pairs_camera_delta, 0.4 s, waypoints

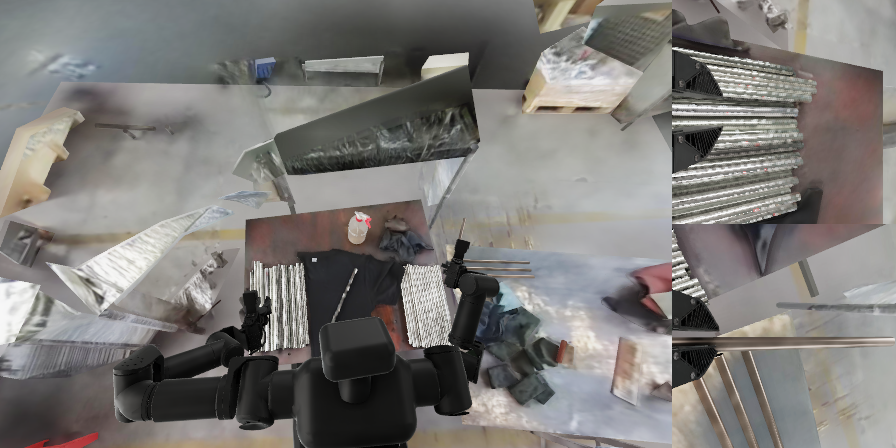R 513 180 1288, 31 -1 95, 92 27 -30, 14. L -301 314 1218, -7 -23 97, 99 -11 5, 28. Camera 1336, 0 -42 -91

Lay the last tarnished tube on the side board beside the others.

R: position x=+60 y=-36 z=+17 rotation rx=+3.9 ry=+7.9 rz=+28.0 grip=-14 | L: position x=+0 y=+0 z=-1 rotation rx=+0.0 ry=+0.0 rz=+0.5 grip=-1
